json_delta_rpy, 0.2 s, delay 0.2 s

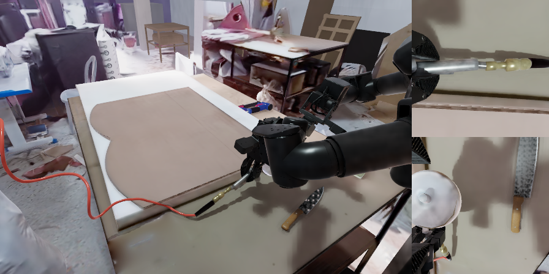R 343 44 162, 24 51 -83, 6 84 53, 105. L 435 158 83, 19 13 -97, 95 -29 15, 21. Camera 129 820 716, 52 -67 -53, -79 -61 0

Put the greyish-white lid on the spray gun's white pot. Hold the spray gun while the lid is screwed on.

{"right": {"position": {"x": -2.7, "y": -18.2, "z": 16.1}}, "left": {"position": {"x": 1.0, "y": 6.0, "z": 4.8}, "rotation": {"roll": -0.8, "pitch": -1.4, "yaw": -0.6}, "grip": 0.00}}
